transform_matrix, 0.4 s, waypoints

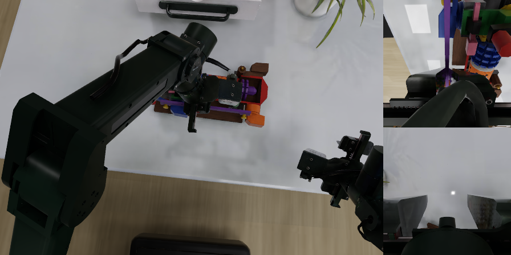R 320 -311 152, 55 -10 -83, -82 14 -56, 58. L 416 -5 144, -6 -33 -94, 100 -6 -4, 6. Camera 207 12 773, 24 2 -97, 7 -100 0
right matrix: -0.169 -0.815 0.554 0.320 -0.986 0.139 -0.096 -0.311 0.001 -0.562 -0.827 0.152; gripper: 0.058
left matrix: 0.043 0.998 -0.055 0.416 0.941 -0.059 -0.333 -0.005 -0.335 -0.038 -0.941 0.144; gripper: 0.006

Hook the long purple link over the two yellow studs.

right matrix: -0.168 -0.816 0.553 0.320 -0.986 0.138 -0.095 -0.311 0.001 -0.562 -0.827 0.152; gripper: 0.059
left matrix: 0.045 0.998 -0.051 0.418 0.940 -0.059 -0.335 -0.006 -0.337 -0.032 -0.941 0.134; gripper: 0.000
